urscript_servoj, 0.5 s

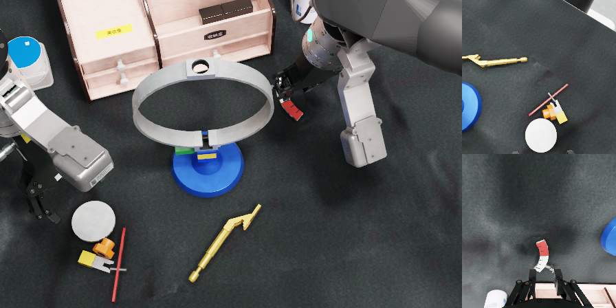R joints 72 23 -87 -55 -63 -55 35, 572 -102 56, 25 13 -96, -25 97 6, 25. L joints -90 22 129 -46 -32 -44 -67, 467 203 71, -27 -21 -94, -61 79 0, 66. Camera 95 78 860, 44 -8 -89, -19 -98 0
servoj([1.2598, 0.4020, -1.5270, -0.9671, -1.0952, -0.9546, 0.6056]) # right
rq_move(166) # right
servoj([-1.5746, 0.3907, 2.2580, -0.8089, -0.5589, -0.7673, -1.1623]) # left
rq_move(22) # left

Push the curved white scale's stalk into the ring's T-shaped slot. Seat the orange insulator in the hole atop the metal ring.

servoj([1.2375, 0.3216, -1.5630, -0.8334, -1.1968, -0.9407, 0.4810]) # right
rq_move(168) # right
servoj([-1.5221, 0.3700, 2.2727, -0.8049, -0.5106, -0.7518, -1.0821]) # left
rq_move(21) # left
